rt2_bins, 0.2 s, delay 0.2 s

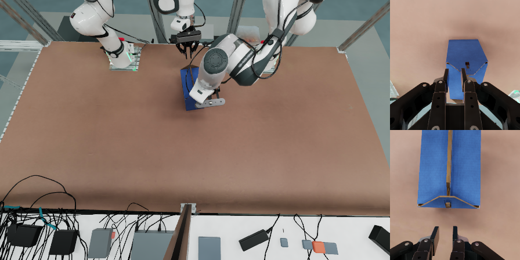R 128 -18 209, 23 5 -97, 20 -98 0, 24. L 424 71 255, -27 -4 -96, 16 -99 -1, 24. Camera 839 28 932, -32 0 -95, -2 100 1

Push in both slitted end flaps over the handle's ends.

0 134 129 115 128 129 127 186 124 125 112 128 128 128 186
